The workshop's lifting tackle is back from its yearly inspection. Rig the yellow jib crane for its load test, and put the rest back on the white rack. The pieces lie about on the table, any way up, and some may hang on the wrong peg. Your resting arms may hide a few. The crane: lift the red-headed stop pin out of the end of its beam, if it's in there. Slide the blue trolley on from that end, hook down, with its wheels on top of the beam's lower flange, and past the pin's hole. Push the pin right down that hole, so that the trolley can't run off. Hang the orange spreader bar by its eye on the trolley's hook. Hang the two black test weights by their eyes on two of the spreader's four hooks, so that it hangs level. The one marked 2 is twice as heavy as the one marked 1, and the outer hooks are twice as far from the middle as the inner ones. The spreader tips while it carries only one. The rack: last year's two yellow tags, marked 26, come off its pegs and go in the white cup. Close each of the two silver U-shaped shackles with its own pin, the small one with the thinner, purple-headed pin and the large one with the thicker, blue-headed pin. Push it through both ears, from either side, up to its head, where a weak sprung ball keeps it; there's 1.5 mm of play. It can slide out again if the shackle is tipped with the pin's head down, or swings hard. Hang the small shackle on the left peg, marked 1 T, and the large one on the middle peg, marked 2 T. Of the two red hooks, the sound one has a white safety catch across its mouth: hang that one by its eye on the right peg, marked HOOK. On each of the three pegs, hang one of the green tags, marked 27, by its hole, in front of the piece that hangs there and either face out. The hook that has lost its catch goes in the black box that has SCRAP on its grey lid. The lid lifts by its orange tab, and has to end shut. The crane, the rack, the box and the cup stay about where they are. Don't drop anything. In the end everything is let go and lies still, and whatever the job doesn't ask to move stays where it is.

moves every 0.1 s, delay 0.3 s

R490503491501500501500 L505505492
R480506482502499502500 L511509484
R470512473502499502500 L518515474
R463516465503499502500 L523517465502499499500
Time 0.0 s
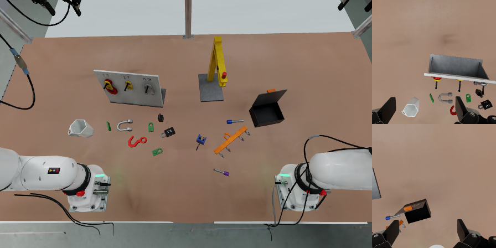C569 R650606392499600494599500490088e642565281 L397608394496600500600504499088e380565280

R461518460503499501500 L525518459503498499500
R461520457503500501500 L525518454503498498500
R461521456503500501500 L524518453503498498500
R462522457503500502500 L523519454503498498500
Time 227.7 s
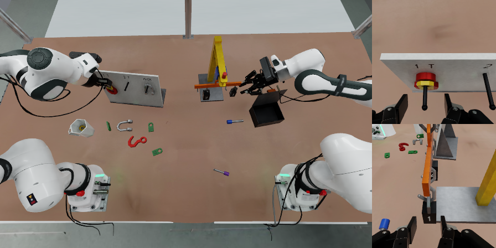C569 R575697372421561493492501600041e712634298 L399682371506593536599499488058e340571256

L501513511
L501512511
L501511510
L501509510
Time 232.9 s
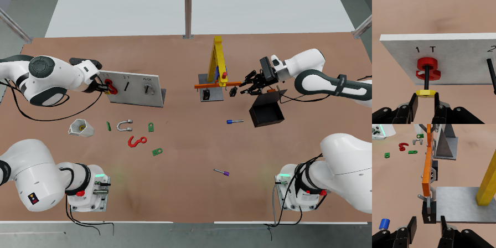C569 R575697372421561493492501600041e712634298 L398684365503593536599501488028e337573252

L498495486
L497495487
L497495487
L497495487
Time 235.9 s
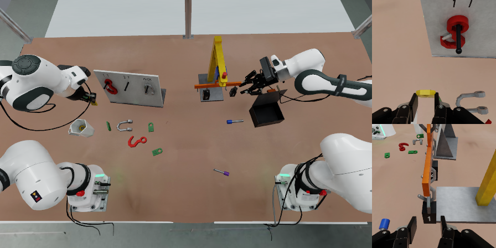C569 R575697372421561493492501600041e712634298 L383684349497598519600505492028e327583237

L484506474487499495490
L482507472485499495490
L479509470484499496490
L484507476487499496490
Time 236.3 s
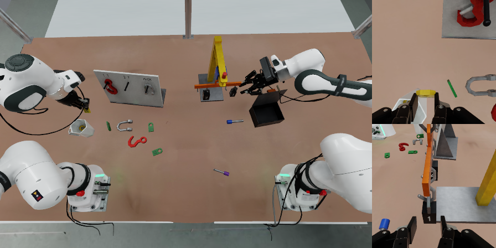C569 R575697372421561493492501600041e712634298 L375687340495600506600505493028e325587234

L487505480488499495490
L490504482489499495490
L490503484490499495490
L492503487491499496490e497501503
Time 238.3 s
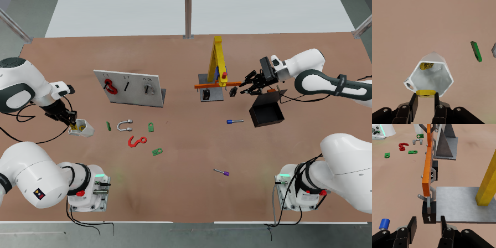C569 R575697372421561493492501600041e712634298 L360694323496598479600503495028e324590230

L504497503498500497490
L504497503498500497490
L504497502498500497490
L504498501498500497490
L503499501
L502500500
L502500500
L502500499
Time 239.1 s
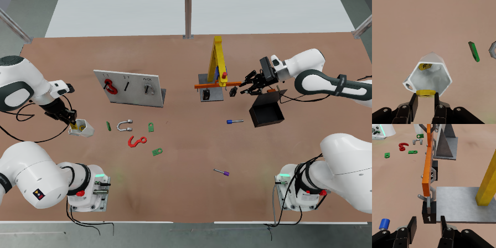C569 R575697372421561493492501600041e712634298 L360693324498598478600501495028e323590231

L502500499
L502500499
L502500499
L502500499
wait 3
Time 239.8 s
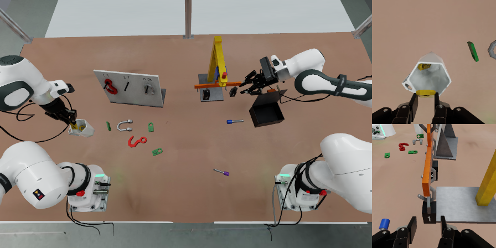C569 R575697372421561493492501600041e712634298 L361693323499598478600500495028e323590231

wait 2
L499506501
L499512502
L499522502
L499530503
L497536504501500503490
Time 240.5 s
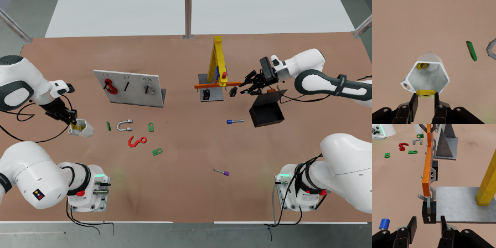C569 R575697372421561493492501600041e712634298 L361694323500597477600499495028e323590232

L495540503502501504490
L495537502502501505490
L495533501502501505490
L496526501502501505490e502492516
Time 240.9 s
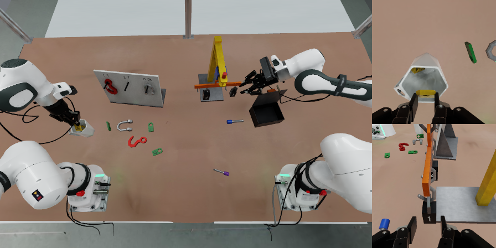C569 R575697372421561493492501600041e712634298 L362701324503597476600496496028e322588236

L496522501503501505490e500495513
L498516501503500504514
L499511502503499504507
L499508502503499504507
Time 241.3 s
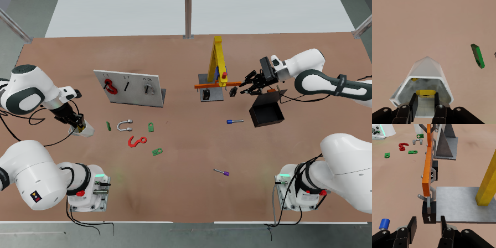C569 R575697372421561493492501600041e712634298 L361707323502597475600497495028e323586241

L498507502504499504500
L497507502504500504500
L497507502504500504500
L498507502504500503500
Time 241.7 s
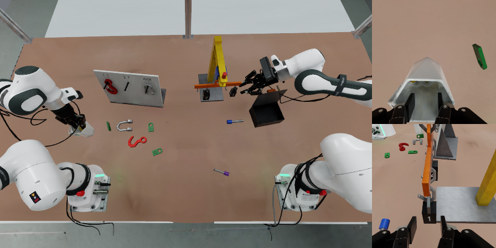C569 R575697372421561493492501600041e712634298 L362709323502597474600497495035e322586242

L498507502504499503500
L498507502504499503500
L498507502503499503500
L498507501503499503500
L498507501503500503500
L498503502503500504500
L498499502503500504500
L498489502503500504500
L498479501503500503500
L498471500503499503500
L499466500503498501500
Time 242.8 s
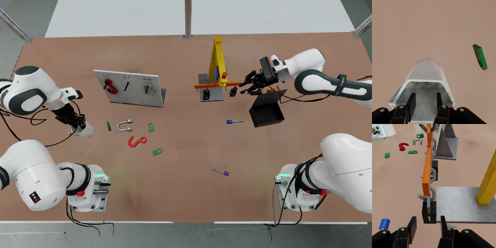C569 R575697372421561493492501600041e712634298 L361709324501597475600497494035e322586242

L501468500503497499500
L502472499503498498500
L502481498503498498500e490520477
L502489498503499498500e491517481
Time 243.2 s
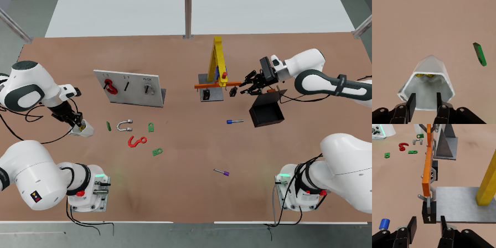C569 R575697372421561493492501600041e712634298 L360700324496597475600502493035e324586239

L503494498503499498500
L503496498503499498500
L502497498503499499500
L501498498
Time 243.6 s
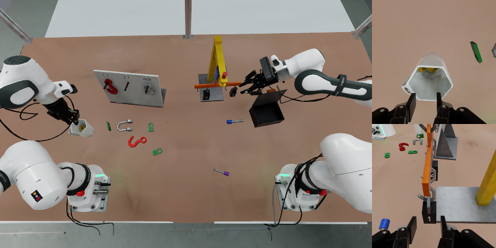C569 R575697372421561493492501600041e712634298 L360696324497597475600501494035e323588237

L501498498
L501498498
L501498498
L501498498
L501499498
L501500497
L502501497
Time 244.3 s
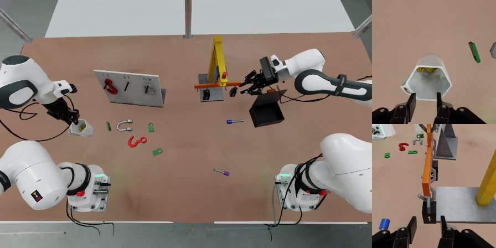C569 R575697372421561493492501600041e712634298 L360696324498597476600500494035e322589235

L501502498
L501502498
L501502498
L500503498
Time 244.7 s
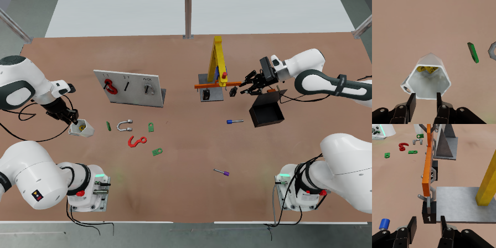C569 R575697372421561493492501600041e712634298 L361695324500597477600499495035e321590234

L500503498
R502492491499499498526 L500503499
R503485482499498497526 L500503499
R509474464497500494525 L500503499
R516467450496502491513 L500503499
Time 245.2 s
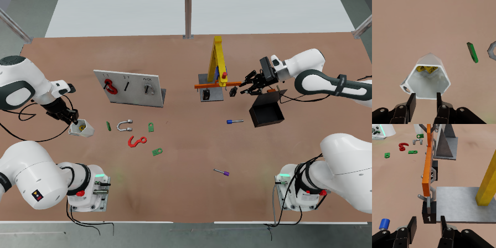C569 R575697371421561493492501600042e712633297 L361695324500597477600499495035e321591233

R518470444496504489500 L500503499
R516476444496505488500 L500502499
R512482448497505488500 L499502500
R502487453497505488500
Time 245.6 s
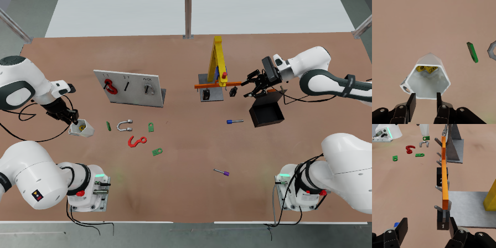C569 R576687361424564490490503599067e714628291 L361695324500597477600499495035e321591233

R494488457497506489500 L498501501
R489489460497506489500 L498501501
R482492464498506490500 L499501501
R477494469499506490500 L499501502
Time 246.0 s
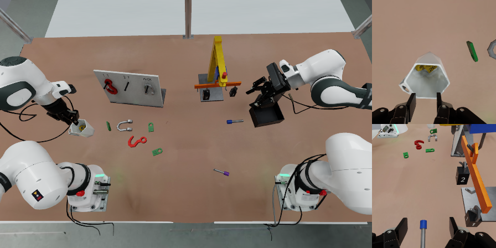C569 R577682344430571490493507599067e715618280 L361695323500597477600499494035e321591233

R473496473500507491500 L499501502
R467498479501507492500 L499501502
R461499482502506492500 L499501502
R457501486502505493500e459458535 L499501502
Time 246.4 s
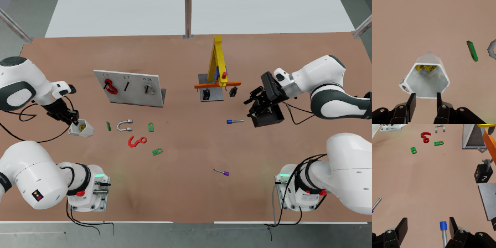C569 R571681330438578489497512599067e711609279 L361695323499597477600499494035e321591233

R454502490503505493500e451457540 L498501502
R451502493503505494500 L499501502
R450502497504505494500
R448502503505505494500
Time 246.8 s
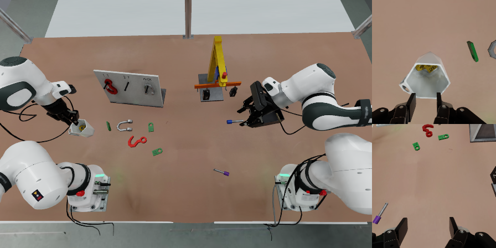C569 R561683320445582489501514599067e702598285 L361695323499597477600500495035e321591233

R446502506506504495500
R444501507506504495500
R442502508506504496500
R441503508505505497500
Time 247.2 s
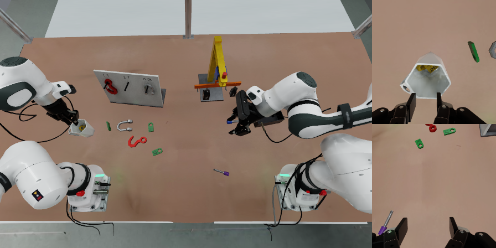C569 R551687313450586488504516599067e689589294 L361696323499597477600500495035e321591233

R440503509505505497500
R439503509505505497500e422480507
R437502509505505498500e424485504
R443498510504504499500
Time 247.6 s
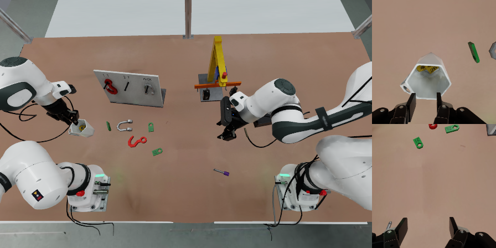C569 R537692309457590491507513599067e666579300 L361696324498597478600500495035e321591233

R443498510504504500500
R443498509503504500500
R441500508503504500500
R439501506503504500500
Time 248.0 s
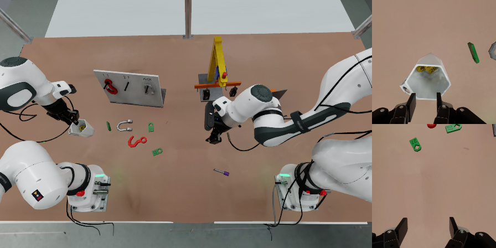C569 R525696308462592493509511599067e647575303 L361696324498597478600500495035e321591233

R438501505503504499500
R438502504503504499500
R439504504503504498500e447514501
R441507504503504497500e449518504
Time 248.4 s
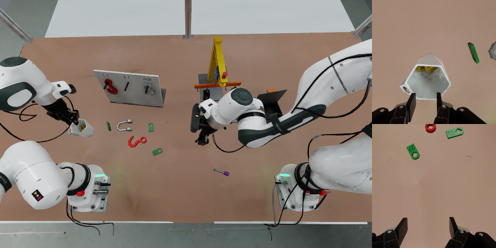C569 R513700307464593494510510599067e633576303 L361696324498597478600500495035e321591233

R445509503502504496500
R445512501501503496500
R444517501500503496500
R442523501499503496500
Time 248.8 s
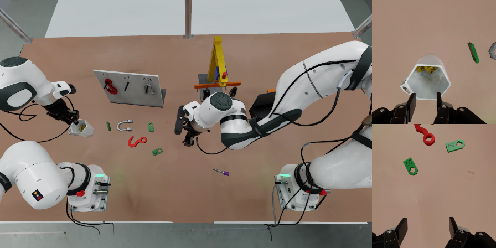C569 R499701307466594498513507599067e619578303 L361696324498597478600500495035e321591233

R441527502498503496500
R441530503499503496500
R441531504499503495500
R441532505500503495500
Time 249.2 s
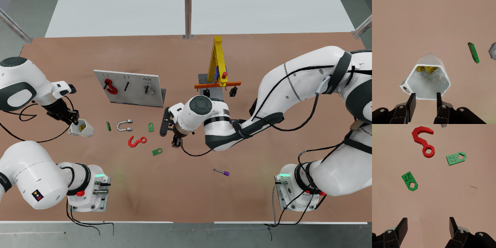C569 R484703307471596501516504599067e606585303 L361696324498597478600500495035e321591233

R441532506501503495500
R442532506501503495500
R444532508502503494500
R448532509502503494500
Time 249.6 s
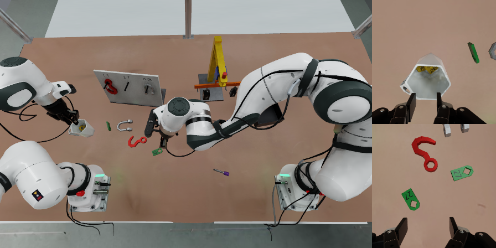C569 R471706307474597500517504598067e596593305 L361696324498597478600500495035e321591233

R454532509502503495500
R462531509502502496500
R470530510503502496500
R476528510503501496500
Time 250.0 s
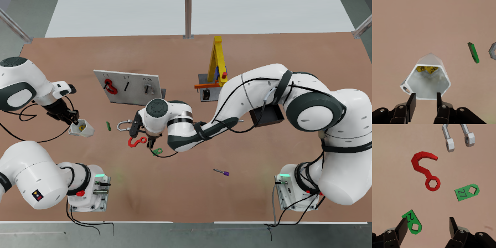C569 R456710307478598501520504598067e584605304 L361696324498597478600500495035e321591233

R480526510503500496500
R483525509503500496500
R487525508503500497500
R489525507503500497500
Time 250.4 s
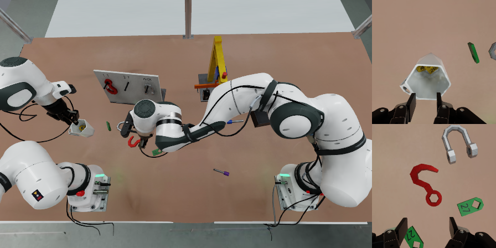C569 R448712308480598501522503598067e578613302 L361696324499597478600500495035e321591233

R490526506503500496500
R490525506503500496500
R491525506503500496500
R492525506503500496500
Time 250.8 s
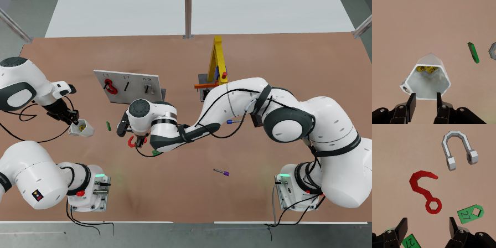C569 R445712309480598501522503597067e575617300 L361696324499597478600500495035e321591233

R495525505503500497500
R497525505503500497500
R499524505503499497500
R500524505503499497500
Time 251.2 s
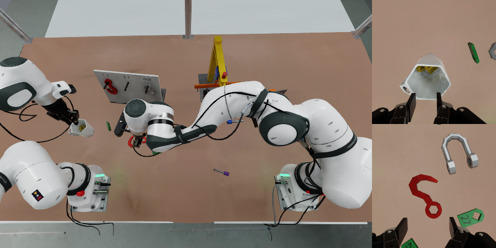C569 R443713309481598502523503597067e573620299 L361696324499597478600500495035e321591233

R501523505503499497500
R501524504503500497500
R501524504503500497500
R501524504503500497500
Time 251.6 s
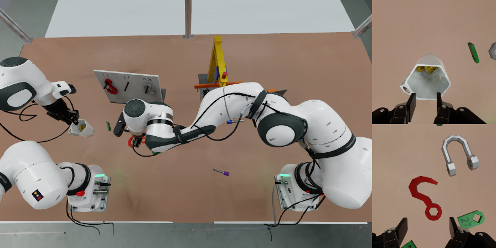C569 R442713310480598502522503597067e572621298 L361696324499597478600500495035e321591233

R501524504503500497500
R501524504503500497500
R500521503503500497500
R499515502
R498506501
R499500502
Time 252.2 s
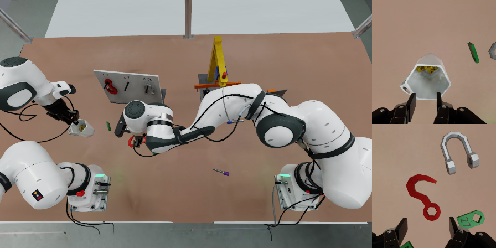C569 R443716310482598503522501598067e572623298 L361696324499597478600500495035e321591233

R500497503
R501497503
R502498502
R502499501
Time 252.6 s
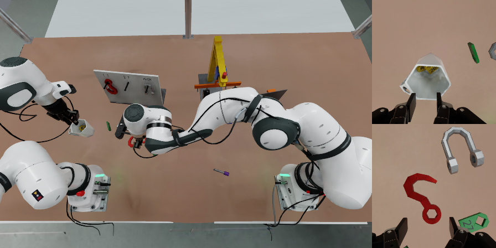C569 R442719310483598504522500598067e570626297 L361696324499597478600500495035e321591233

R502499501
R502499501
R502499501
R502499501
R502499501
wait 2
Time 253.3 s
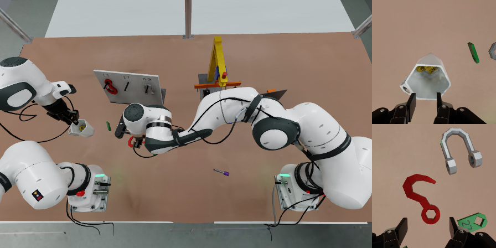C569 R442719311483598504522500598067e570626297 L361696324499597478600500495035e321591233

hold
R500504500
R498510501
R497517501499501500500
R495520501
R494521501
R493516501
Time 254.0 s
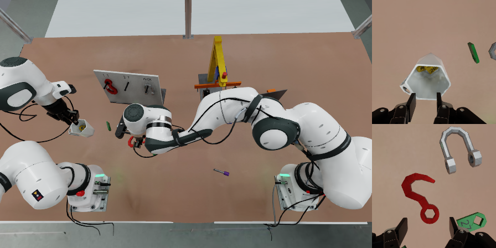C569 R443720311484599504522499598067e570627297 L361696324499597478600500495035e321591233

R493513501
R493510501
R493510501
R494508501
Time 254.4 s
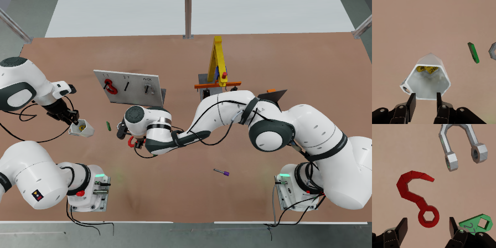C569 R442726311485599504523500597067e569630296 L361696324499597478600500495035e321591233

R494508501
R494508501
R494507501
R495506500
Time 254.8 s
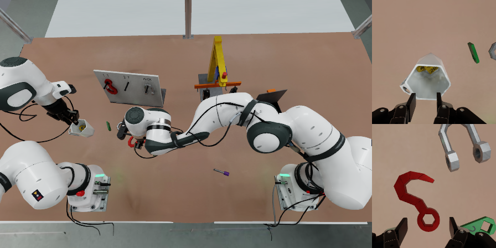C569 R442728311485599504523500597067e568632296 L361696324499597478600500495035e321591233

R495504500
R495503500
R495502501
R495502501
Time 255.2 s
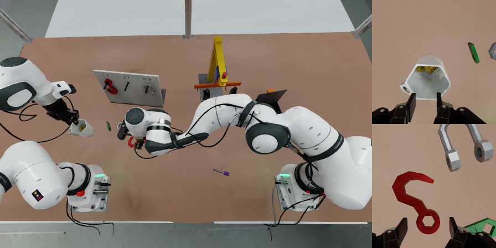C569 R442729311485599504524500597067e568634295 L361696324499597478600500495035e321591233

R496502501
R496502500
R496502500
R496502500
R496502500
R496502500
R496502500
R497502500
R498501500
hold
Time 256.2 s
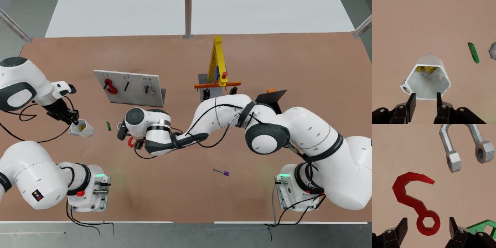C569 R441730311484599504523500597067e568634295 L361696324499597478600500495035e321591233

hold
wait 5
R500500500500500500460
R500500500500500500460
R500496500500500500460
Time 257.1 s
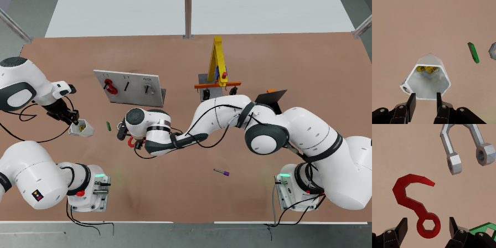C569 R440730311483599504523500597067e567635295 L361696324499597478600500495035e321591233

R500492500500500500460
R500481500500500499463
R500471500500500499463
R502467499499500499463
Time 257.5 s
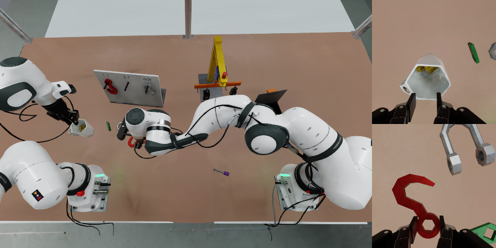C569 R440730311483599504523500597037e567635295 L361696324499597478600500495035e321591233

R505466497
R507474496
R509483495498500497490
R510490495498500497490
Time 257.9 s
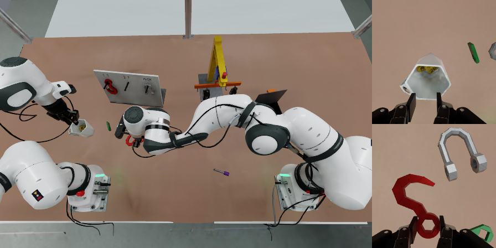C569 R438724312481598505523499597037e567633295 L361696324499597478600500495035e321591233

R510494494497500497490
R510495494497500497490
R510495494497500497490
R510495494497500497490
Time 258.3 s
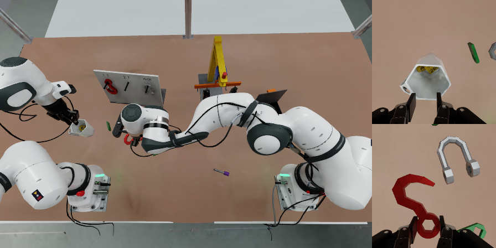C569 R438721313481598506523498597037e568631294 L361696324499597478600500495035e321591233

R510495494497500497490
R509494495497500498490
R507494497
R506496498
R506498499
R505499498
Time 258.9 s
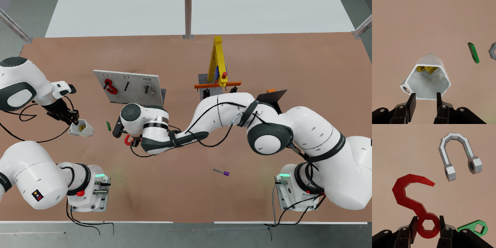C569 R439720312483598504523500597037e568631294 L361696324499597478600500495035e321591233

R505499498
R504499498
R504499499
R504499499
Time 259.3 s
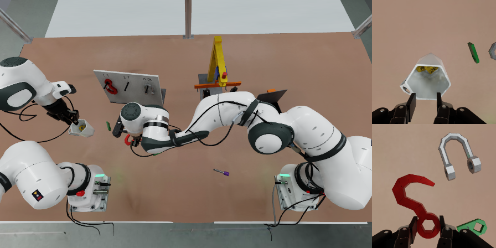C569 R439720311483598504523500597037e568630295 L361696324499597478600500495035e321591233

R504499499
R504499499
R504499499
R504499499
R503499499
R502499500
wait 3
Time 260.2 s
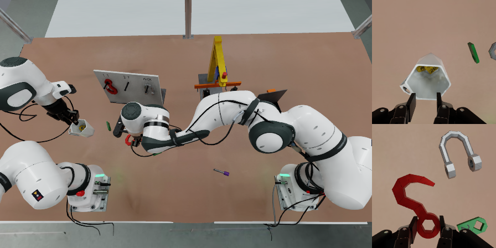C569 R440719311484599503523500597037e568629295 L361696324499597478600500495035e321591233

hold
R509493500500496500490
R517487500500492499490
R535476502500485499490
R549467504500480499490
R555466505500479499490
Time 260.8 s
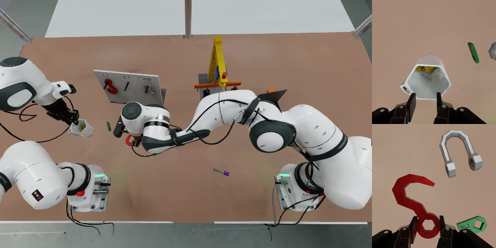C569 R441719311484599503521501598037e570628297 L361696324499597478600500495035e321591233

R557470505500480499490
R554475504501481499490
R537485501501487501490
R534488501501488501490
